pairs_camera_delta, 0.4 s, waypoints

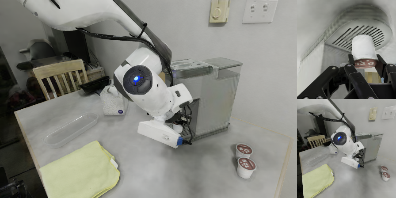R 118 93 612, 42 40 82, -82 -22 53, 40. Camera 446, -6 -89 -46

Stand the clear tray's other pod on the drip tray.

position x=-2 y=+0 z=-1 rotation rx=-0.1 ry=+0.0 rz=+0.0 grip=+26
